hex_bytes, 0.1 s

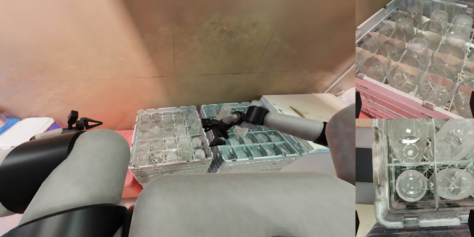R 160 491 340, -47 88 -2, -8 -2 100, 90. L -382 433 353, 79 35 50, 54 0 -84, 89. Base. Camera 1410, 0 71 70, 100 0 0

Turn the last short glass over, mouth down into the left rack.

80A7DC75B7F38E6815000800800800800800800008800800800
